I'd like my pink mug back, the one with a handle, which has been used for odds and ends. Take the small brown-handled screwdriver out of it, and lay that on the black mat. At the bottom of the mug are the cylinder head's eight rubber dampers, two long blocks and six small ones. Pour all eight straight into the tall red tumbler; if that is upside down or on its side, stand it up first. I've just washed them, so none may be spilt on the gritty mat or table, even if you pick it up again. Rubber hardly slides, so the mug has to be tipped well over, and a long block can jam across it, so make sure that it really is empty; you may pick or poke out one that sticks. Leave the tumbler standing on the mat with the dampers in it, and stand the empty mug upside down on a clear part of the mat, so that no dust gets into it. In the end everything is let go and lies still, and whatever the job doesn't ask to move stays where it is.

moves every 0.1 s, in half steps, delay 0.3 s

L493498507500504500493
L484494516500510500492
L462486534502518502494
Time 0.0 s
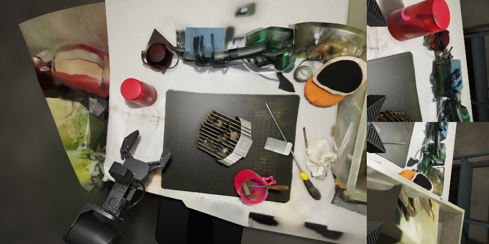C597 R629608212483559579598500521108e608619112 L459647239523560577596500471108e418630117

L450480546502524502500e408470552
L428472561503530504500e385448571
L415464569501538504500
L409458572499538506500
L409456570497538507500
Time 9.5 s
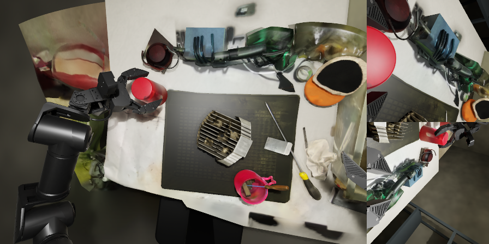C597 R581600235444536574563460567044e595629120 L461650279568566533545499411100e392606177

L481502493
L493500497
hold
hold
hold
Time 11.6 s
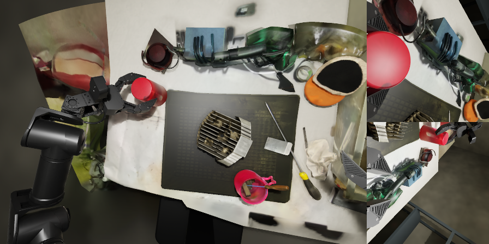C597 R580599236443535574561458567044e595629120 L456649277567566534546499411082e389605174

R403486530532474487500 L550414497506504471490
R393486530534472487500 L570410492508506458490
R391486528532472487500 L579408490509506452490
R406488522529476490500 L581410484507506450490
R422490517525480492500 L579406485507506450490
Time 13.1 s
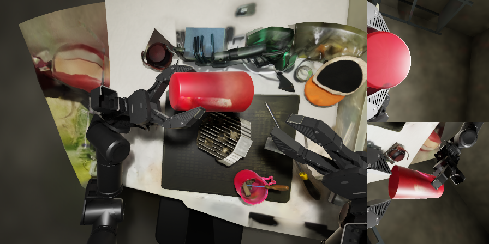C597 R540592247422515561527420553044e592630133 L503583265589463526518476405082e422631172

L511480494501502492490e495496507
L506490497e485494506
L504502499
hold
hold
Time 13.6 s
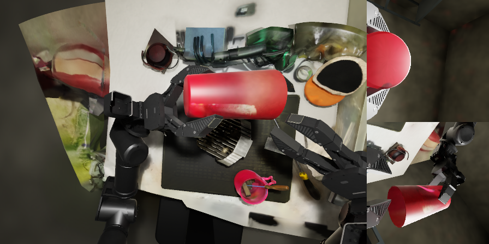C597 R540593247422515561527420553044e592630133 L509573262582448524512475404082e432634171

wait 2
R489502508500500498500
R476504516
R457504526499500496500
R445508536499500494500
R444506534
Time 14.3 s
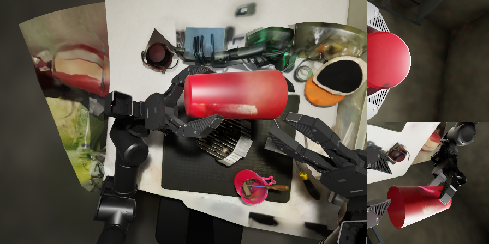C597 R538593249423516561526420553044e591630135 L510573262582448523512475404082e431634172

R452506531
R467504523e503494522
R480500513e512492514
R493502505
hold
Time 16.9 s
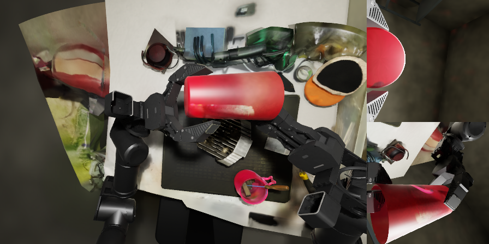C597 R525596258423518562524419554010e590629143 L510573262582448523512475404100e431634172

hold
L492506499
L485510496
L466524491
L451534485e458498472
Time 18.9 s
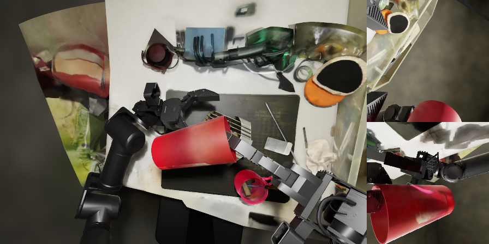C597 R510598237420533550472406517010e601623145 L519619254599488501495449414100e419628177

R465534455531474463491 L502504498
R468538458533474461491 L502504498
R468540458531474461491 L502504498
R468542462531474463491
R469542464533472463491
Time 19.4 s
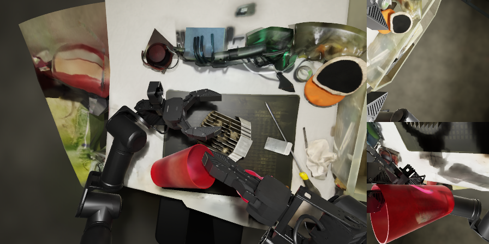C597 R501606224423548543440422480010e604617153 L519620254599488501495449414100e420628178

R469544466533472463491
R469546468533472463491
R471550468531472465491
R471550470533472465491
R474546475530476469491
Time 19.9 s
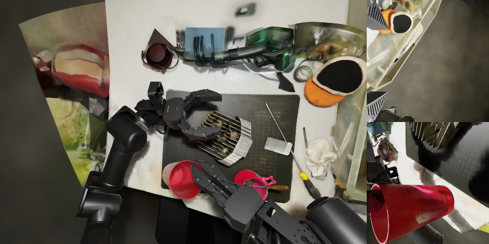C597 R493618215432561541428457445010e602614163 L520620254599488501495449414100e420628178

R476540477525478474491
R486530484517486481491
R488520490512490488491
R495510497505496493491
hold
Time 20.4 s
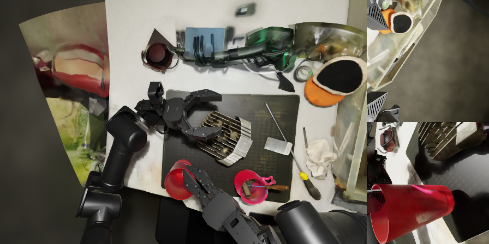C597 R488628210439566544434488426010e596613170 L520620254599488501495449414100e420628178

hold
hold
hold
R500512502
R500520500496500499491
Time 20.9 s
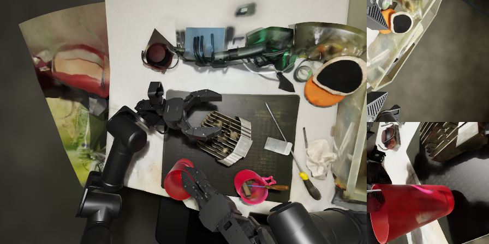C597 R487630209441567544436494423010e594613172 L520620254599488501495449414100e420628178

R499532496494498499491
R500538498494500499491
R501532496
R499520496
R500510498
R500504498e507494503
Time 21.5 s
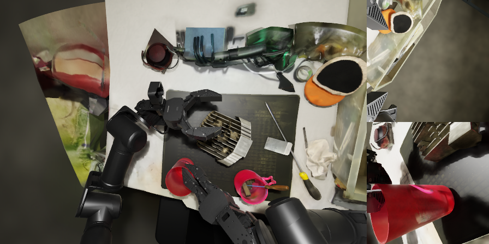C597 R487637209441569542436492424010e594614169 L520620254599488501495449414100e420628178

Re507492505
hold
hold
hold
R502500500500500500535 L500500500500500500460
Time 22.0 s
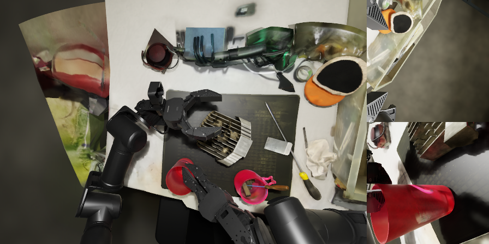C597 R487638209441569542436491424010e595615169 L520620254599488501495449414100e420628178

R502500500500500500535 L500500500500500500460
R500500500500500500529 L500500500500500500460
R500500500500500500512 L500500500500500500467
L500500500500500500481
L500500500500500500490
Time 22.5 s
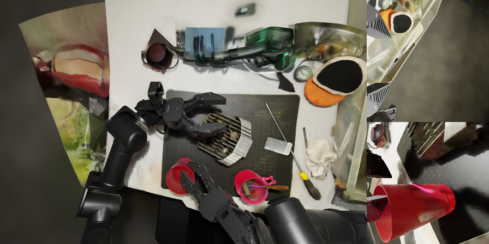C597 R487638209441569542436492424036e595615169 L520620254599488501495449414070e420628178

hold
hold
hold
hold
hold
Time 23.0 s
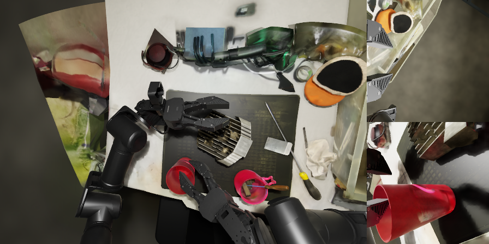C597 R487638209441569542436491424043e596614169 L520620254599488501495449414045e420628178

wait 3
R502500500
R502498500
R511486492
R520474487
R535460479
R544448471498500500500
R546442471490502503500 L508502485501504504500
R547442473482504505500 L514506472499508508500
R541448476471506508500 L528514445501518518500
R535452479463508511500 L539520424503524524500
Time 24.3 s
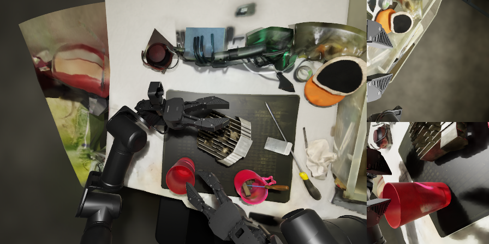C597 R495627201440570538436487424043e603608168 L520620252599489500494449414045e419628178

R530458484456508515500 L552518399506530527500
R528460484452508515500 L558524384505534532500
R528460486452510515500 L559522380507534531500
R528460484452508515500 L557520380510532529500
R528462482450508515500 L549518392510528525500
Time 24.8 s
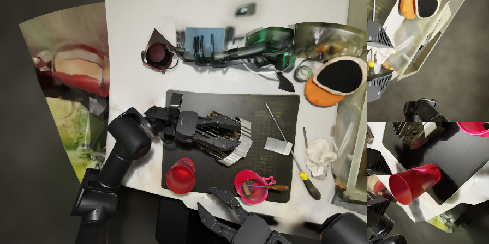C597 R503615193433573514437453438043e614598166 L531627231597511477486448416045e418625181

R528462484450508515500 L543514405509524521500
R528462482450508515500 L529510435506516515500
R528462482450508515500 L520504457505510509500e523504507
R528464482450506515500 L510502482503504504500e514506500
R528464482450506517500e515500467 L505496493
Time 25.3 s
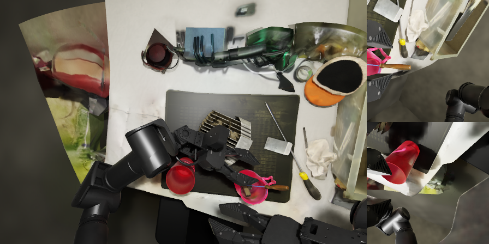C597 R509604188423563489443425467043e621593161 L542632207586532459479449417045e422623186

R528464482450506517500e515502465
R526466484450506515500
R526466486448506516500
R526466486448506518500
R527466488450506517500
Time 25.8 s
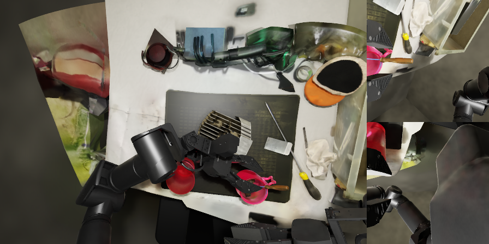C597 R516591182413537467457411513043e626590152 L544632203583535457478450417045e425624187

R527466488450504515500
R521470489456504515500
R517476489461502512500
R513484492473502508500
R509492493482502505500
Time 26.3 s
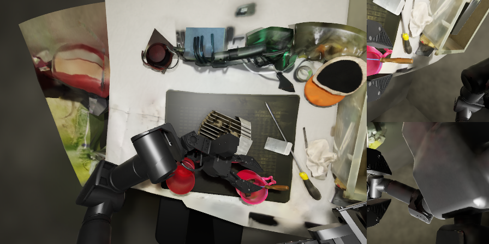C597 R522582179408509462471418550043e630587145 L544632203583535457478450417045e425624187

R506494497490500503500e500506488
Re497510494
hold
hold
hold
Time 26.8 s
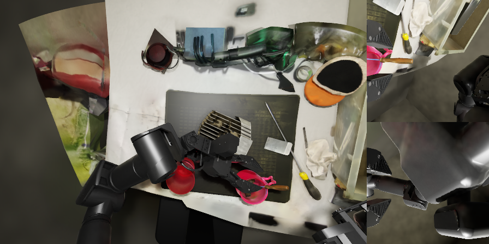C597 R525579178407497462476427565043e631586140 L544632203583535457478450417045e425624187

L507504495502500502500
L517510489504502501500
L535518477
L548522471504504501500
L550524468
L548524471
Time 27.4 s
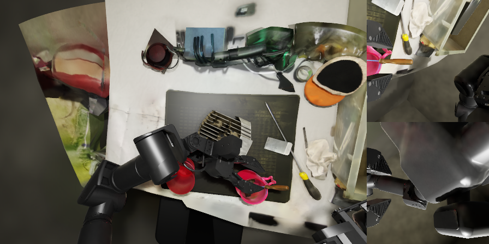C597 R525578178408496462476427565043e631586140 L548634202583536458478451415045e427625187

L539520476
L529516478
L520512487
L513508490
L505506493
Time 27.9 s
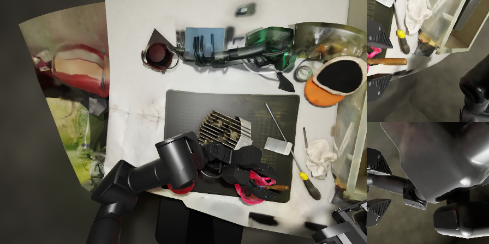C597 R525578178408496462476427565043e631586140 L559639196582537457477453415045e435627186

L501504496
hold
hold
hold
L502502498500502500460
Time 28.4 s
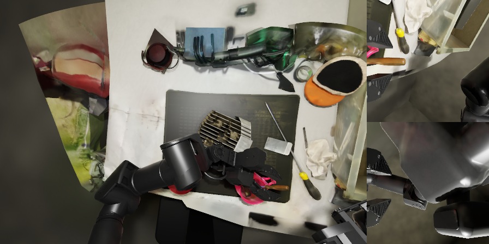C597 R525578178408496462476427565043e631586140 L560640195582537457477452415045e436628186

L500500498500502500460
L500498500500502500466
L500498500500500500485
L500500500500500500488
L500500500500500500488
L500500500500500500488
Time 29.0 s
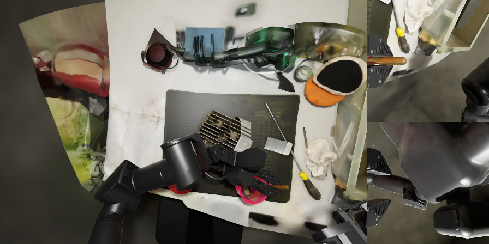C597 R525578178408496462476427565043e631586140 L560640194582537456476452415013e436628186

L504494501
L509488505
L518474512
L525466517
L531448520
L531440522e536472539
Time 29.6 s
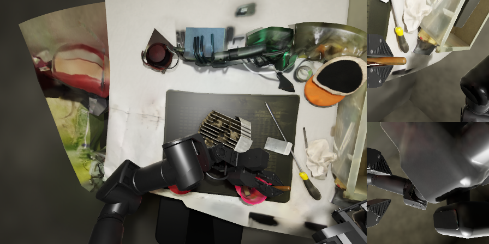C597 R525578178408496462476427565043e631586140 L562638194582537456476452416013e438627187

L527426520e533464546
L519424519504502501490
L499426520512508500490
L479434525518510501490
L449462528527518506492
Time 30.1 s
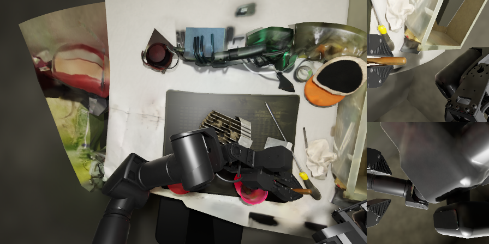C597 R525578178408496462476427565043e631586140 L569622198581537455475452416013e445619196

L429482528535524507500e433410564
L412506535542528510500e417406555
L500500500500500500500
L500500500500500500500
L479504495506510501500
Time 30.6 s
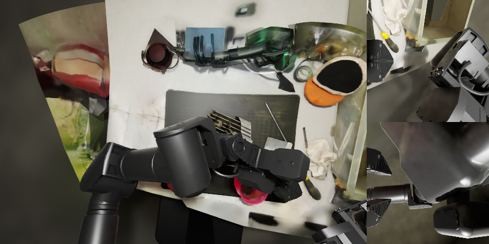C597 R525578178408496462476427565043e631586140 L555613205571552452460473412000e441606208

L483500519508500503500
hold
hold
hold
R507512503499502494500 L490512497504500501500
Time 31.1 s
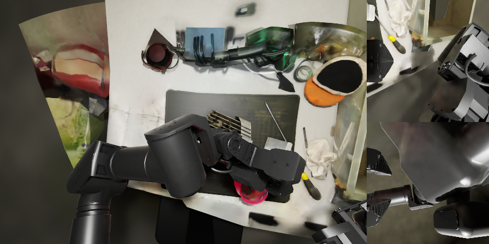C597 R525578178408496462476427565043e631586139 L555613205571552452461473412000e436602210

R513524508498502488500 L479522493508500501500
R531550520497506476500 L458546488517500504500
R545568530495508466500 L441564482523500505500
R560590538494510456500 L434568477525500504500
R567600541493512453500 L434568475523500505500
R573606540491514451500 L450550477517502504500
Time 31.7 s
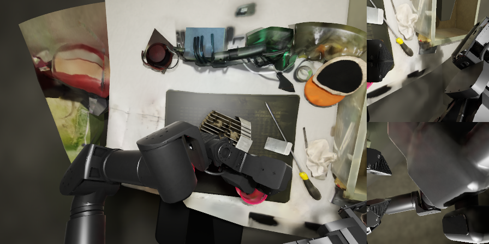C597 R531588181407510464467433567043e633582137 L547621203570559459461483409000e428603207

R574604540491514451500 L467534483510502503500
R578604537489514453500 L485516492
R578602537489514453500 L493508497
R580602535487516453500
R580598535487516453500
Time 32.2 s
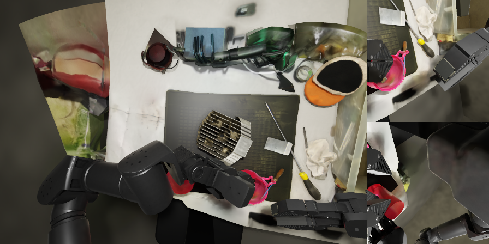C597 R549615190416547471450457575043e635575135 L536632199568565467461494408000e415604202

R582598533485514454500
R580596533485514456500e492530515
R571582528486512462500e490534516
R558570524487512468500
R541550518491508477500
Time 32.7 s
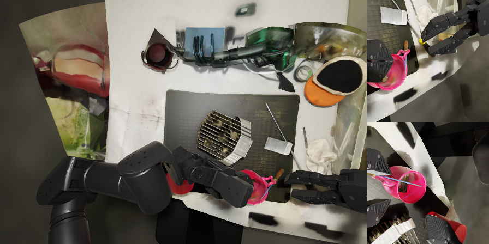C597 R568639197437573473448487584043e635576136 L536632199568565467461494408000e414604201

R526530512494506485500
R515514508497504492500
R505504503
hold
hold
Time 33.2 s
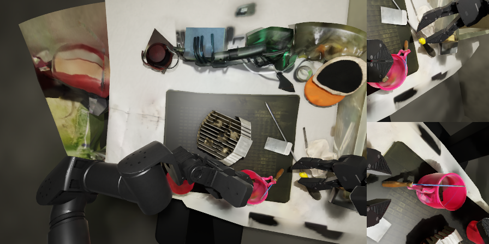C597 R580653202453583470454506588043e633582139 L536632199568565467461494408000e414604201

hold
R499512496
R495524491502498500500
R485544478
R478558471500496498500
R473560470
R470552476
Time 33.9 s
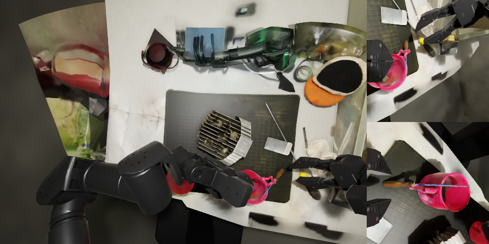C597 R579656201454584471453505588043e632583139 L536632199568565467461494408000e414604201

R477542479
R481534483
R488522490
R491514493
R495508497
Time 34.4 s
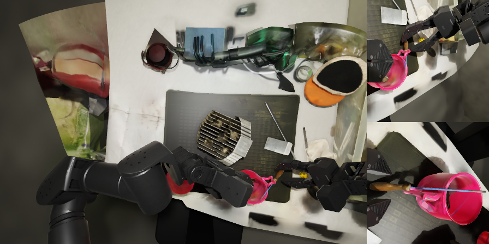C597 R573669196455584470452506587043e631586138 L536632199568565467461494408000e414604201

R498504498
hold
hold
hold
hold
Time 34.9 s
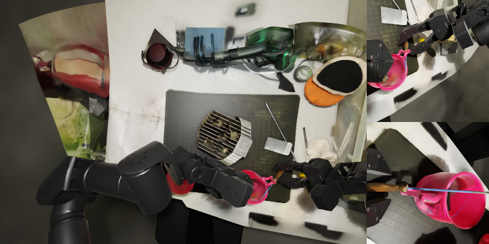C597 R571672194455584469452506587043e631588138 L536632199568565467461494408000e414604201

R500500500500500500460
R500500500500500500460
R500500500500500500467
R500500500500500500486
R500500500500500500487
R500500500500500500487
hold
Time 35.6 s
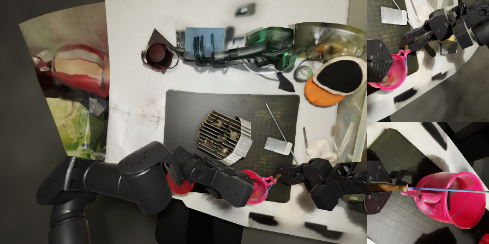C597 R572672194455584469452506587014e631587138 L536632199568565467461494408000e414604201

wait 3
R504496497
R505490495
R513476490
R516464488
R519452493504496499490
R518444499506494501490
R510448529516488500490
R506458552524484497490
R493474578532476495490
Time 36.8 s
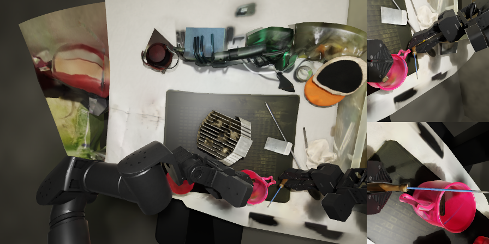C597 R575664192455584469451505587014e633582136 L536632199568565467461494408000e414604201

R490486596538470495490
R481494608537468493490
R478498610537468491490
R467502608536466487490
R467504604534464483490
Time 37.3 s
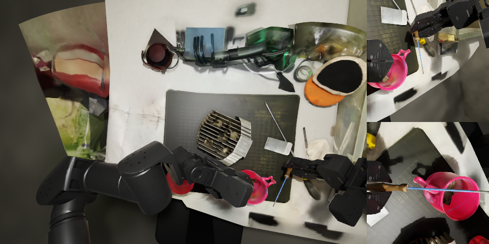C597 R575658212466593485431486571014e629587145 L536632199568565467461494408000e414604201

R458506597532462483490
R457508593529462480490
R450508584525462478490
R447506578525460478490
R449512566521462479490
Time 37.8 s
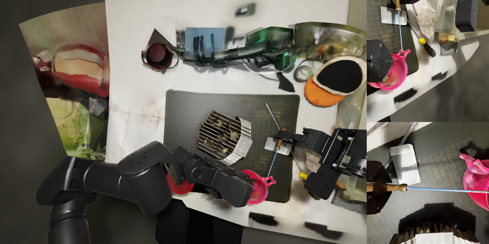C597 R567661237484598506409483539014e617595163 L536632199568565467461494408000e414604201

R451516556517466479490
R463528540514474484490e457494541
R474536528508480489490e468498527
R492540513503488492490
R495538505502496498490
